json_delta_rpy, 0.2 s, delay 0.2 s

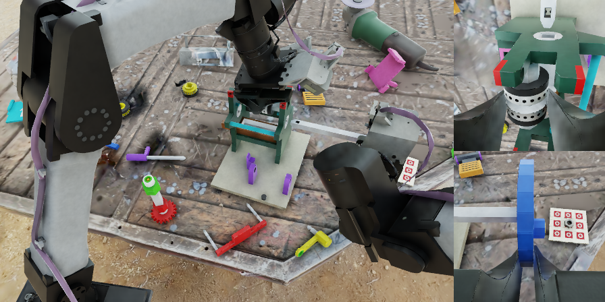R 279 -155 92, 94 -24 -26, -24 -97 1, 11. L 380 36 131, 11 -32 -94, -95 23 -19, 43. Camera -82 1 558, 61 15 -78, 15 -99 -8

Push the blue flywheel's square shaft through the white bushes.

{"right": {"grip": 0.00}, "left": {"position": {"x": -1.9, "y": 0.2, "z": -2.5}, "grip": 0.00}}
